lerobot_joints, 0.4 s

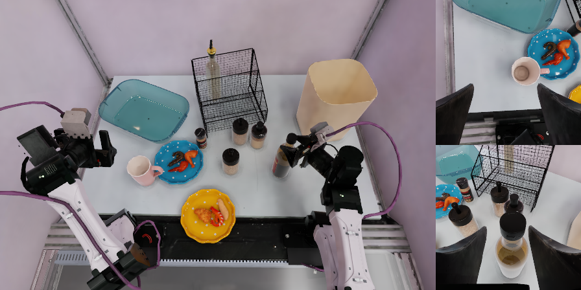R joints -6 27 24 -4 -42 -5, 239 -218 229, 81 58 -7, 58 -81 -1, 56. L joints 38 47 72 -70 33 28, 186 354 290, 81 -7 -58, -8 -100 1, 86. Camera -198 -23 943, 52 4 -86, 1 -100 -4
{"right_j1.pos": -6.5, "right_j2.pos": 27.1, "right_j3.pos": 23.8, "right_j4.pos": -3.6, "right_j5.pos": -41.6, "right_j6.pos": -4.5, "right_grip.pos": 66, "left_j1.pos": 37.8, "left_j2.pos": 47.1, "left_j3.pos": 71.8, "left_j4.pos": -70.2, "left_j5.pos": 32.7, "left_j6.pos": 27.7, "left_grip.pos": 100}

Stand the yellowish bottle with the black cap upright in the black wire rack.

{"right_j1.pos": -4.6, "right_j2.pos": 28.6, "right_j3.pos": 23.3, "right_j4.pos": 0.8, "right_j5.pos": -38.3, "right_j6.pos": -2.8, "right_grip.pos": 65, "left_j1.pos": 37.8, "left_j2.pos": 47.1, "left_j3.pos": 71.8, "left_j4.pos": -70.2, "left_j5.pos": 32.7, "left_j6.pos": 27.7, "left_grip.pos": 100}
